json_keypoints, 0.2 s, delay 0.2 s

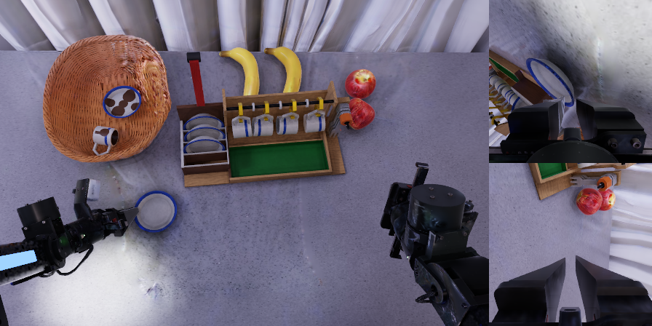R 343 -275 200, 71 -20 -68, 66 -16 74, 11. L 392 238 33, 50 -63 -60, 19 75 -63, 16. Camera 156 18 804, 40 -5 -92, -9 -100 1
{"right": {"points": [258.2, -250.7, 281.4, 332.8, -272.5, 188.7, 353.2, -277.6, 211.4]}, "left": {"points": [332.6, 313.6, 104.5, 395.8, 251.8, 21.4, 388.9, 224.9, 43.8]}}

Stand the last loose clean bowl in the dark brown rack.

{"right": {"points": [258.2, -250.7, 281.6, 333.0, -272.6, 189.1, 352.9, -277.5, 211.4]}, "left": {"points": [339.8, 307.0, 95.5, 403.9, 246.1, 12.6, 398.0, 220.7, 33.4]}}
